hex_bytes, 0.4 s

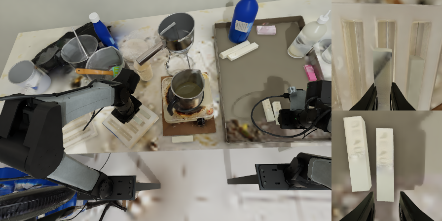R 350 682 226, 1 95 32, 100 0 -3, 31. L -237 669 270, -13 99 10, 64 1 77, 18. Camera 727, -13 92 38, 99 14 0

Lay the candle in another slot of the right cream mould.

7EF7FB82A8017F9800B167F680B828800800800F51
